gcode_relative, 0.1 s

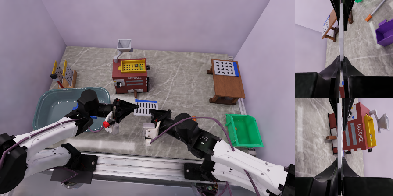R 195 -36 207, 48 84 -27, 55 -5 83, 4. L 210 34 201, 3 -100 -9, -55 6 -83, 4. Camera -104 -37 849, 49 3 -87, 7 -100 1

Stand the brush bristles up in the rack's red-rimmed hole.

T1 G91 G1 X0.1 Y0.1 Z0.3 A0.0 B0.0 C0.0 S39.7
T2 G91 G1 X0.0 Y0.0 Z0.0 A0.0 B0.0 C0.0 S0.0
